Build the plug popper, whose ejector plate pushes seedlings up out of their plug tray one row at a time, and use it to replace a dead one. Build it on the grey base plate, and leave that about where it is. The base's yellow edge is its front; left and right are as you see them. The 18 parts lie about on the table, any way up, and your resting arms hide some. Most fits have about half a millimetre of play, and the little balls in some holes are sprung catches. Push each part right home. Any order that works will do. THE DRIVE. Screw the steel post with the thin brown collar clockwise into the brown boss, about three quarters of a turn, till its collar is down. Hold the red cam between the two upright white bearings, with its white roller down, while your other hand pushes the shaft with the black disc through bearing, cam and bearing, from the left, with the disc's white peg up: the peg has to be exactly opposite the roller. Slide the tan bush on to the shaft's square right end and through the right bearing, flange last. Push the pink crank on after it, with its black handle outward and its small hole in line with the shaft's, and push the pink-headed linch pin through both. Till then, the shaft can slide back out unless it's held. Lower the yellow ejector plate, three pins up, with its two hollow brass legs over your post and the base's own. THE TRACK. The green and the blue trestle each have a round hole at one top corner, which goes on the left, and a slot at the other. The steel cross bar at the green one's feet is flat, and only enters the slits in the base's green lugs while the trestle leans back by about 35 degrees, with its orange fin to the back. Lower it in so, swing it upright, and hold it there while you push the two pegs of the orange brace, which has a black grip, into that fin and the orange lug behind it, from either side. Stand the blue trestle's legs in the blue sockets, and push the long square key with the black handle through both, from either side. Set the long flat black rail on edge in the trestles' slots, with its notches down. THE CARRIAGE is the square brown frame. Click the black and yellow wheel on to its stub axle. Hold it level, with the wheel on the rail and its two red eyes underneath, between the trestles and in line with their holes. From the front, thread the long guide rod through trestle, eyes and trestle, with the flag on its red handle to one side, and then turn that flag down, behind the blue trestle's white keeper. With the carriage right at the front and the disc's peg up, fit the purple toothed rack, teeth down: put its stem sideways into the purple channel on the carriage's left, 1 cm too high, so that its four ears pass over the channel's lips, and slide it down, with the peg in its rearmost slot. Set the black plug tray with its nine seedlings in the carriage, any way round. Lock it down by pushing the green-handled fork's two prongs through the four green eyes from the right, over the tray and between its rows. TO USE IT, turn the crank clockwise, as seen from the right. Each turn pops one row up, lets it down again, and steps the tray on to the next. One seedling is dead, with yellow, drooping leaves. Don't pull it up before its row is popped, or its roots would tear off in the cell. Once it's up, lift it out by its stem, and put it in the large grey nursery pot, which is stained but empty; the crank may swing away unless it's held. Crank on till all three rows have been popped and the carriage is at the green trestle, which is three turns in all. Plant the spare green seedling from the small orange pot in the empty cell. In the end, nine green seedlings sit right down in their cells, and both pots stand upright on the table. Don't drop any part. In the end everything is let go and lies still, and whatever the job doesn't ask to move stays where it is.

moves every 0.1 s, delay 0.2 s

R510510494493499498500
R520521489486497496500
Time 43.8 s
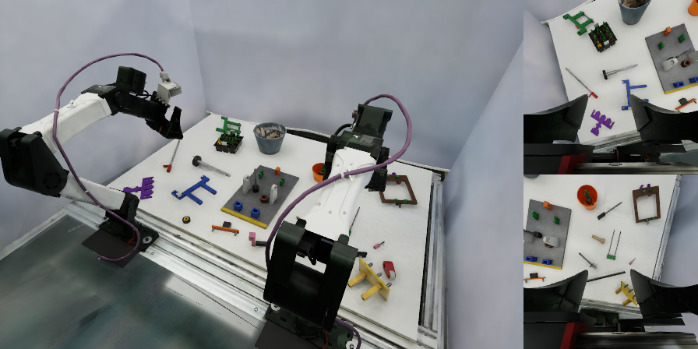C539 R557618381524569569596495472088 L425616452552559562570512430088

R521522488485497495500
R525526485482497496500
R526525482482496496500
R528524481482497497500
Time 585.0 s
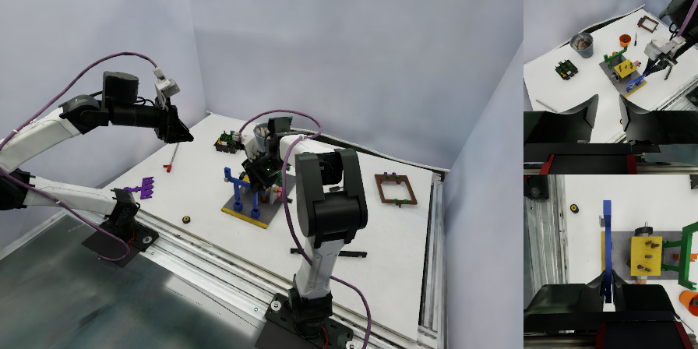C539 R490641402437570533546500589010 L447600420581536546548503412044

R501508498
R501508498
R500508497
R500508497
R500508497
R500508497
R500508497
R500508497
R500507498
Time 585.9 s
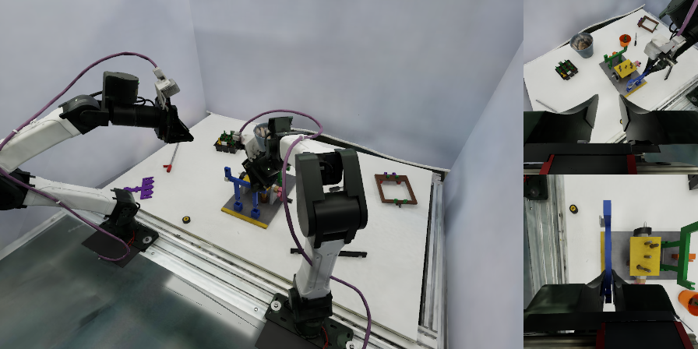C539 R490641403437570534547499588010 L447600420581536546548503412044

R499503499
hold
R499501501
hold
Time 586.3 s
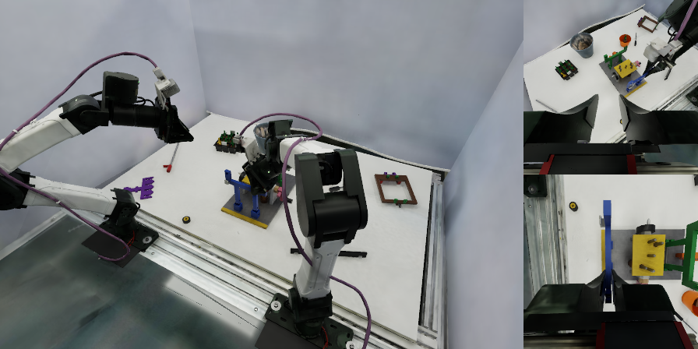C539 R490643402437570533547500588010 L447600420581536546548503412044

hold
hold
hold
hold
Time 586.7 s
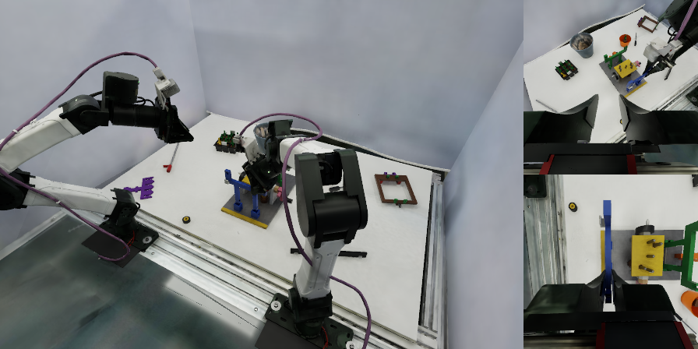C539 R490643402437570534547500588010 L447600420581536546548503412044

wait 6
R500501499
hold
hold
hold
hold
hold
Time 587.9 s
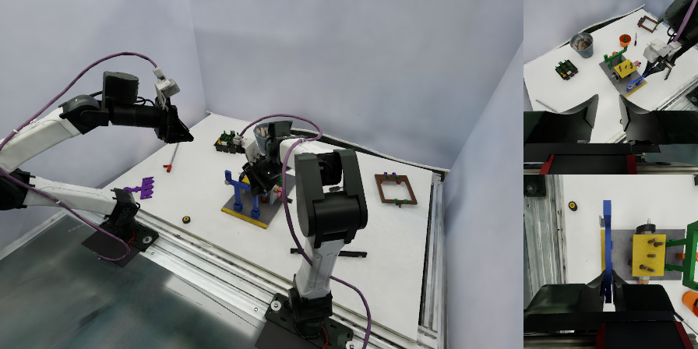C539 R490644402437570533547500588010 L447600420581536546548503412044

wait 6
R500501501
R499502502
R500504501
R500507500
R500507499
R500505499
hold
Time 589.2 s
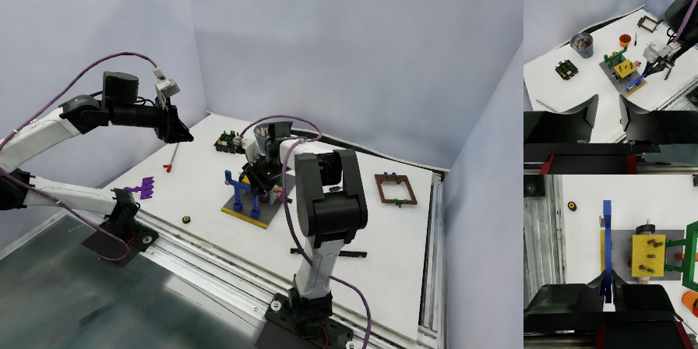C539 R490644402437570534547500588010 L447600420581536546548503412044

hold
hold
hold
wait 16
R500501500
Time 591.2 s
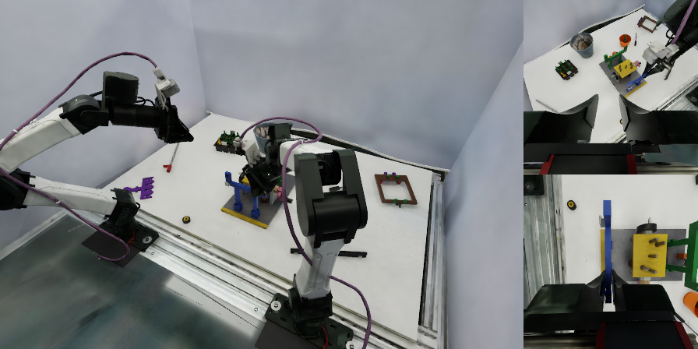C539 R490645402437570534547500588010 L447600420581536546548503412044

R499502501
R500504501
R500505500
R500504499
R500503499
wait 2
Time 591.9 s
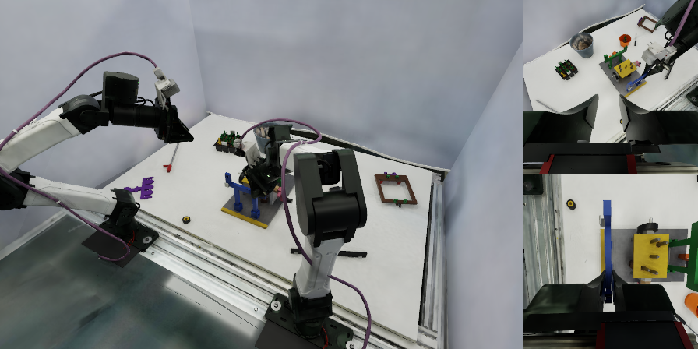C539 R490646402436570534547500589010 L447600420581536546548503412044

hold
R500502501
R500505503
R500508503
R499510503
R499507502
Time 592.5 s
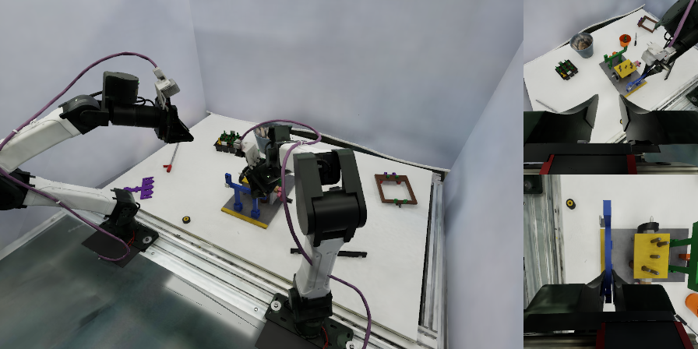C539 R490647402436570533547500589010 L447600420581536546548503412044

R500505501
R500506500
R500507499500500500490
R500505499
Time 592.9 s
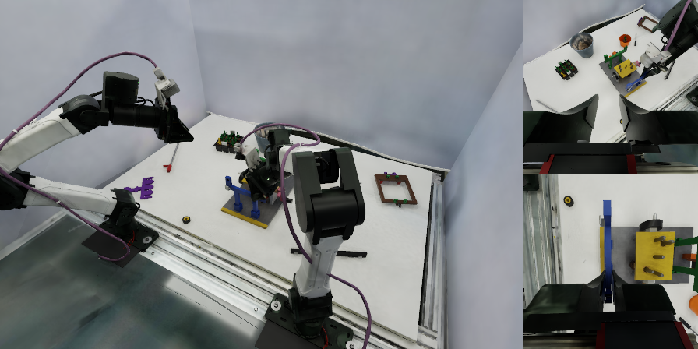C539 R490650402437570533547500589010 L447600420581536546548503412044

R500502500
hold
hold
hold
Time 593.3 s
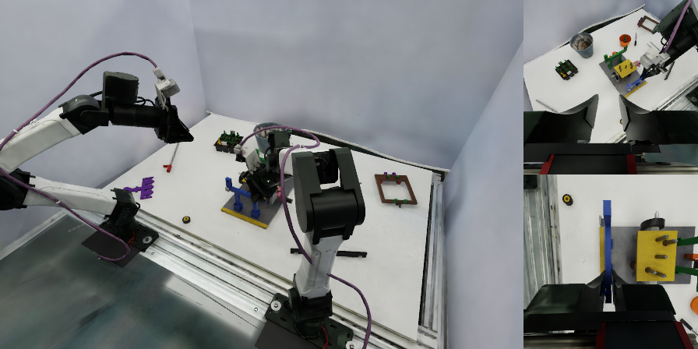C539 R490651402436570533547500589010 L447600420581536546548503412044

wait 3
R500501500499500500520
R500501499499500500520
R500501500499500500519
hold
R500498500
R500497500
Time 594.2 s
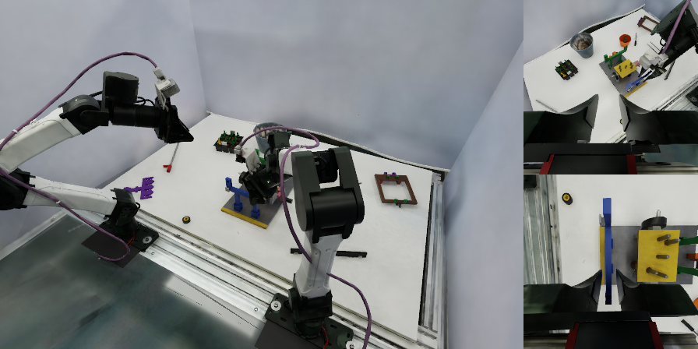C539 R490652402437570533547501589029 L447600420581536546548503412044

R500497500
R500497500
R500497500
R500497500
R500497500
R500497500
R500497500
R499497501
R499497501
R499496502
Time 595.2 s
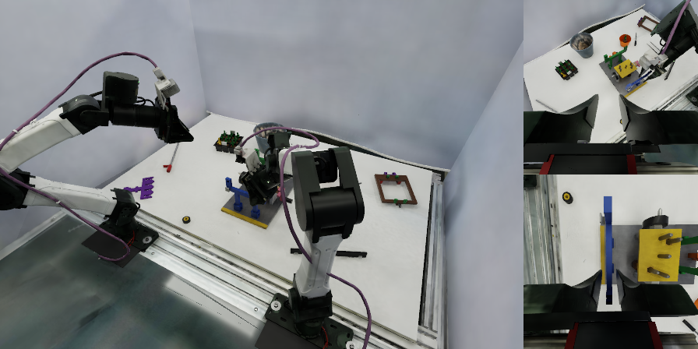C539 R490652402437570532547501589029 L447600420581536546548503412044

R500497502
R499496502
R499496502
R499496502
R500485500500501500500
R500474497
R500465495496504501500
R500461492493506502500
R501458495488512503500
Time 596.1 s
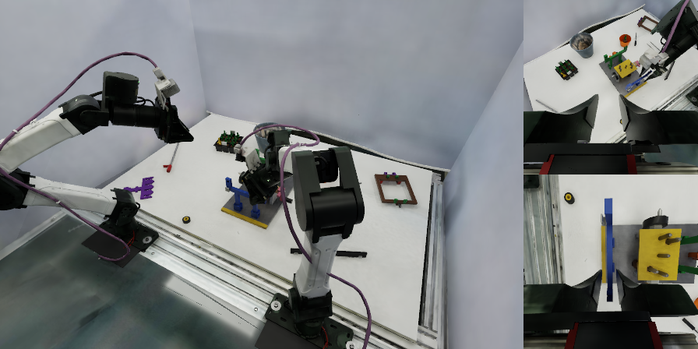C539 R490650401437571531547503588029 L447600420581536546548503412044

R502458498485516504500
R504456503484520504500
R506458505483522504500
R513466506483525503500
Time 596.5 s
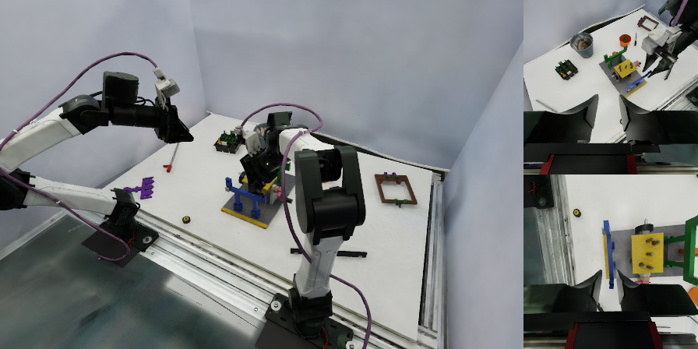C539 R490636402437571532553509584029 L447600420581536546548503412044

R519471506484527502500
R526477506486529501500
R528479508489530501500
R532483509492530500500
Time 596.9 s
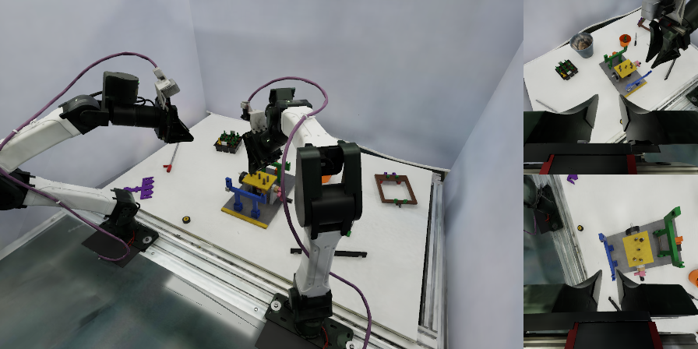C539 R492623406441572537568520570029 L447600420581536546548503412044

R534485511494531500500
R537486512496531499500
R539485513498531499500
R541486515501531498500
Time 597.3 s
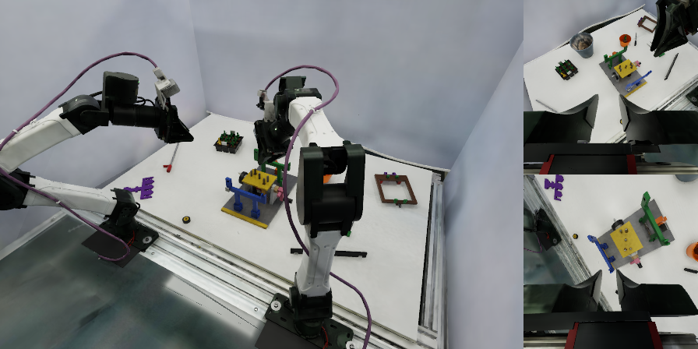C539 R500618409452575546584524549029 L447600420581536546548503412044

R542487517503532497500
R543493516503532497500
R544495516504532496500
R546496516505532496500
